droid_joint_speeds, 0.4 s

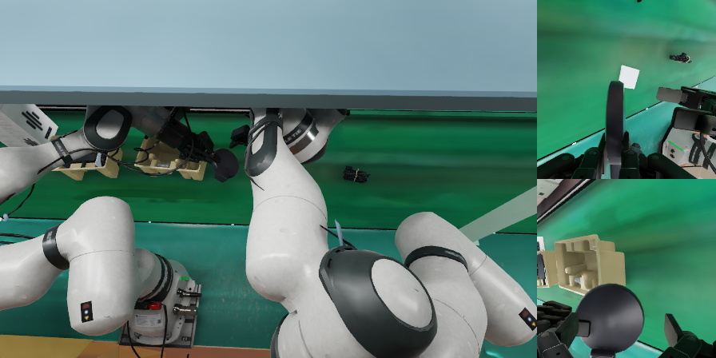R joints -51 -56 90 -141 112 109 -17, 363 114 184, 8 67 -74, -11 -73 -67, 89. L joints -75 -79 93 -153 40 121 -29, 337 196 184, -19 -72 -67, 7 -69 72, 17. Camera -106 -1 931, 46 4 -89, 4 -100 -3

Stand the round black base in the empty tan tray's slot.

[0.22, -0.15, -0.07, -0.07, -0.35, 0.21, 0.64, 0.00, -0.33, 0.05, -0.06, 0.60, -0.54, -0.75, -0.12, 1.00]
